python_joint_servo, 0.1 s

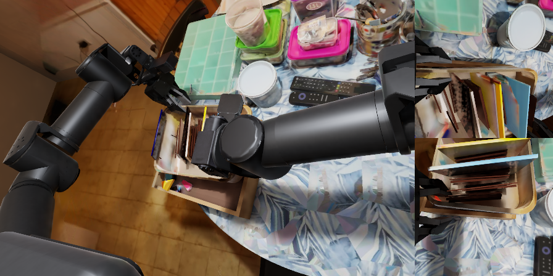R joints -73 -14 101 -107 -156 -10 -68, 295 127 141, 1 22 -97, -5 -97 -22, 42. L joints -70 48 -80 -58 9 5 -87, 484 336 145, -27 -28 -92, -96 8 25, 29. Camera 156 -173 743, 29 53 -79, 16 -85 -51
right.servo_j([-1.272, -0.241, 1.757, -1.868, -2.729, -0.181, -1.195])
right.gripper.move(0.042)
left.servo_j([-1.214, 0.836, -1.394, -1.017, 0.160, 0.083, -1.526])
left.gripper.move(0.029)

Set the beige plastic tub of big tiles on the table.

right.servo_j([-1.264, -0.238, 1.766, -1.855, -2.723, -0.174, -1.184])
left.servo_j([-1.203, 0.827, -1.396, -0.999, 0.160, 0.070, -1.515])
